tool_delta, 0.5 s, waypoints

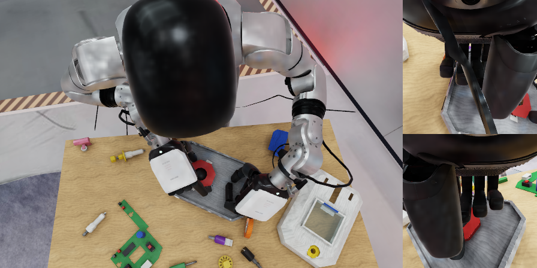R -2 654 167, 46 86 22, 38 4 -93, 74, tips 9 63 197, -10 196 196, -14 78 131, -32 80 122, -51 87 115. L 83 655 140, -55 56 63, 51 -38 78, 4, tips -58 -107 197, -68 -151 184, -50 -79 119, -66 -79 108, -83 -84 96. Camera 895, 0 92 40, 100 0 0

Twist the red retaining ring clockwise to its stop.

R498501500494499508484t500499500r500500500 L493507506497501496501t500501500i500500500l500500500
